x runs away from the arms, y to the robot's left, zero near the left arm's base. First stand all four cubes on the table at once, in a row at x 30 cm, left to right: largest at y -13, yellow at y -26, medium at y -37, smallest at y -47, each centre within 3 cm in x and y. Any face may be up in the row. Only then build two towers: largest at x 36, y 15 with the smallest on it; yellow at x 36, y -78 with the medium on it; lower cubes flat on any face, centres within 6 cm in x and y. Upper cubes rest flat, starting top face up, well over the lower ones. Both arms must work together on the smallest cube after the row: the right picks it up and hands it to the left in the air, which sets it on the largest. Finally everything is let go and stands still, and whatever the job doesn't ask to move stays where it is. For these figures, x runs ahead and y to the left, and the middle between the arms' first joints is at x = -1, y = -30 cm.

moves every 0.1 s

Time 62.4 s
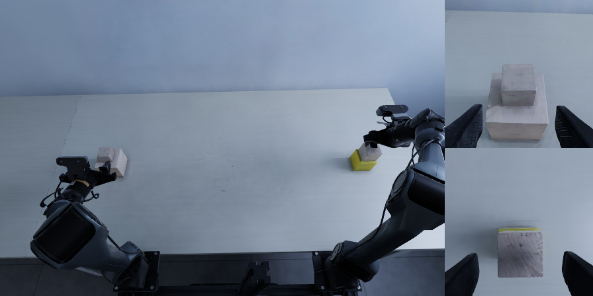C558 R627691372498594535600502500074 L397692356499551586600499501063

hold
hold
hold
hold
hold
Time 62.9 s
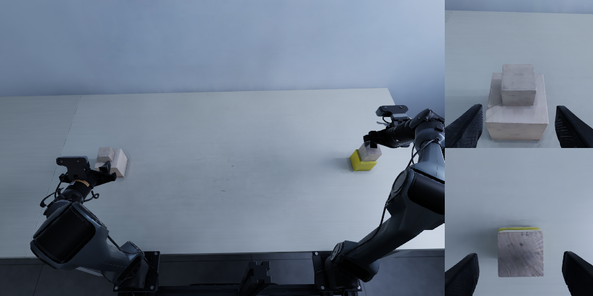C558 R627691372498594535600502500074 L397692356499551586600499501063

done
